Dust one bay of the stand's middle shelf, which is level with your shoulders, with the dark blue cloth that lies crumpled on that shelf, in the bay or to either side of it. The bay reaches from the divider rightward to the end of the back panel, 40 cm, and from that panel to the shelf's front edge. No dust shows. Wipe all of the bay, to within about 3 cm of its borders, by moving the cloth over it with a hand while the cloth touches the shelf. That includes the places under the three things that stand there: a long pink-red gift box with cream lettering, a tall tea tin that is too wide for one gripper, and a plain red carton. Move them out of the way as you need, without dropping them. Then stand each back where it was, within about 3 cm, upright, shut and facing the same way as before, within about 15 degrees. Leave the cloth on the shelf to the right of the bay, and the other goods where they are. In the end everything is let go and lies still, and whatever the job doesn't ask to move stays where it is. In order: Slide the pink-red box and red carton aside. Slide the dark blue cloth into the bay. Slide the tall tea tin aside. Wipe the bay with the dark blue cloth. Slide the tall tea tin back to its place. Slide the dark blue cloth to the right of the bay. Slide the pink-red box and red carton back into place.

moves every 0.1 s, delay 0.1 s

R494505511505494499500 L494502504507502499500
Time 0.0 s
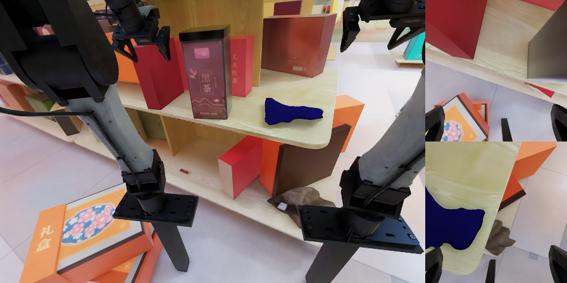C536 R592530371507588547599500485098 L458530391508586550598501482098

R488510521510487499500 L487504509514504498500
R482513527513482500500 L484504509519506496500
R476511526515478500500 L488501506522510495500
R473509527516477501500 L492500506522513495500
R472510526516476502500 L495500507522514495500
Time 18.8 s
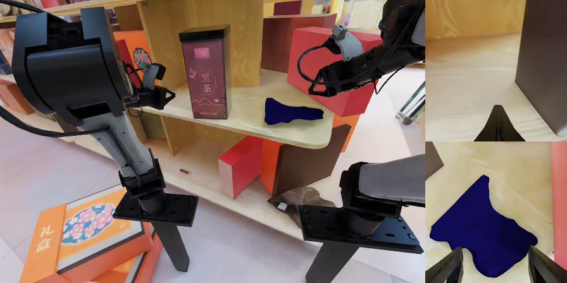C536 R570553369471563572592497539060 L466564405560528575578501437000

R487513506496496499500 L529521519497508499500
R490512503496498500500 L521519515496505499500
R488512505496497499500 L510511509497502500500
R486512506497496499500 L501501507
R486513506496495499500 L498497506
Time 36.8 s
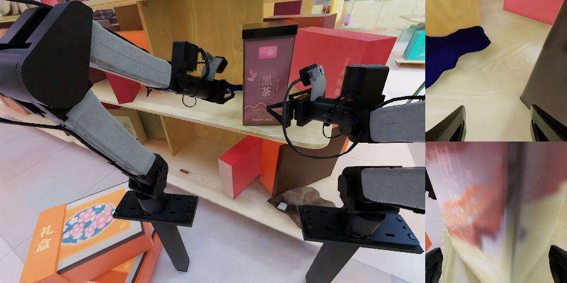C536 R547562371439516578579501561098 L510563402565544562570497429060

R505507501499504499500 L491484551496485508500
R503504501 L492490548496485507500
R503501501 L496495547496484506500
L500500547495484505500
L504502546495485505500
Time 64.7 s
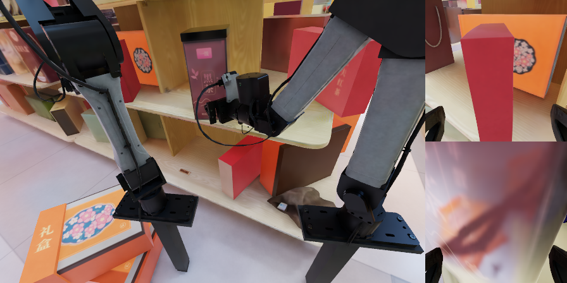C536 R503568392454518587588499547098 L401538427490503599599500510098

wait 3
R507498488
R514496477
R522495467
R528496465
R533499473499503499460
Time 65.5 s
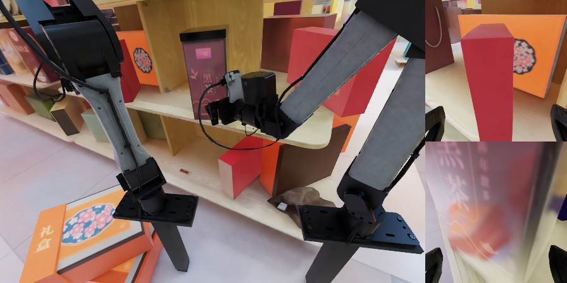C536 R505565385450517585586499550098 L401538427490503599599500510098

R535501480497503498460
R538501501495502496473
R539499517493501495491
R535499524493500495500
R527489526496496497500
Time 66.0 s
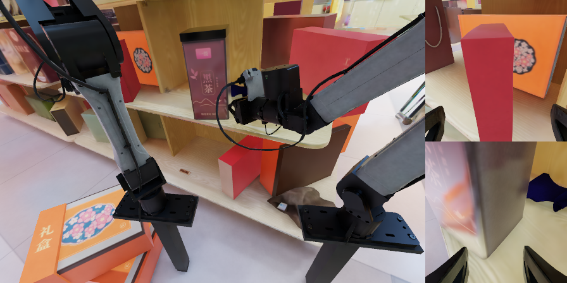C536 R518566382454528584587499549051 L401538427490503599599500510098

R525484528497494497500
R526487528496494496500
R525490528496493495500
R526494529495493494500
R526495528495493494500
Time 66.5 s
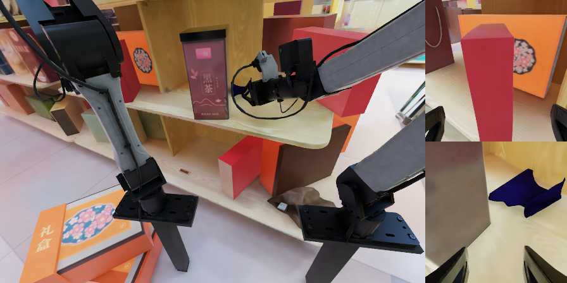C536 R530562395453538579586501551051 L401538427490503599599500510098

R525494529495493494500
R525494531495494493500
R524494529496494493500
R519495533497495493500
R514497537497495493500
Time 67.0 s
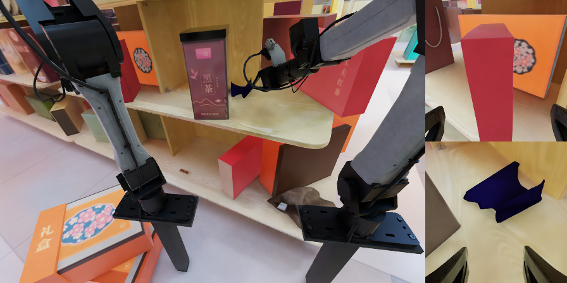C536 R539560409451551571583502556051 L401538427490503599599500510098

R509500527498497494500
R501503525498498495500
R495504524498499495500
R494504527498500495500
R492507521498501495500
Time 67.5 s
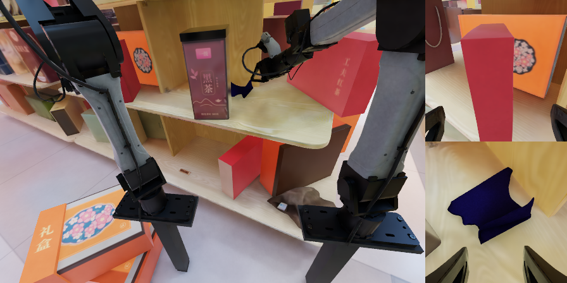C536 R539559421450556566580501560051 L401538427490503599599500510098

R494507517498502495500
R497507515499503496500
R500507513499503496500
R502508511498503496500
R502508510498503497500
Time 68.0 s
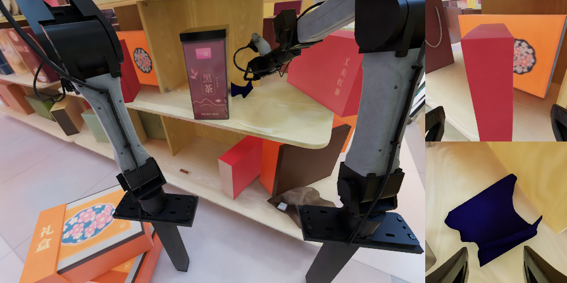C536 R534559427450558565579500561051 L401538427490503599599500510098

R502507510499503497500
R501508509498503497500
R501508509498504497500
R504508507498504497500
R506508505498504498500
